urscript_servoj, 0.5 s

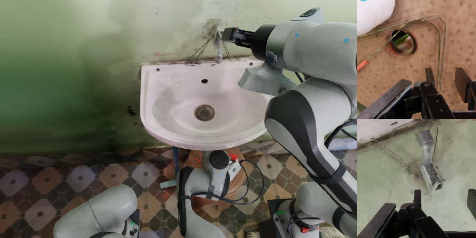R joints -4 -48 34 -109 17 124 40, 331 -18 1072, 76 29 -58, -5 92 39, 55. L joints 28 -68 -105 -141 -85 131 -61, 238 -29 385, 26 -5 -96, -69 69 -22, 30. Camera -156 178 1511, 51 -7 -86, -8 -100 4
servoj([-0.0667, -0.8319, 0.5939, -1.9071, 0.2881, 2.1559, 0.6917]) # right
rq_move(95) # right
servoj([0.4943, -1.1941, -1.8299, -2.4615, -1.4820, 2.2950, -1.0716]) # left
rq_move(168) # left

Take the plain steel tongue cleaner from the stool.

servoj([-0.0637, -0.8342, 0.5923, -1.9093, 0.2878, 2.1537, 0.6905]) # right
rq_move(94) # right
servoj([0.5317, -1.2093, -1.8694, -2.4306, -1.5018, 2.3096, -1.0685]) # left
rq_move(169) # left
